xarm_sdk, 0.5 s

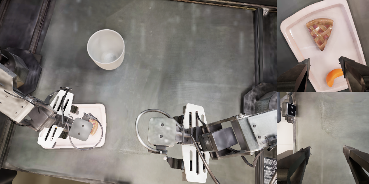R -161 -103 201, -17 36 -92, 99 4 -16, 52. L -136 189 77, -3 -15 -99, -98 18 0, 47. Camera -162 -25 698, 24 4 -97, 15 -99 0
right.set_servo_cartesian([-160.7, -103.5, 201.4, -170.1, -21.4, 88.9])
right.set_gripper_position(681)
left.set_servo_cartesian([-136.0, 188.9, 76.8, -179.9, -9.0, -100.3])
left.set_gripper_position(622)

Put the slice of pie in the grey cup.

right.set_servo_cartesian([-160.6, -103.4, 201.5, -170.0, -21.4, 88.9])
right.set_gripper_position(697)
left.set_servo_cartesian([-136.8, 180.2, 81.8, -180.1, -10.6, -98.7])
left.set_gripper_position(626)
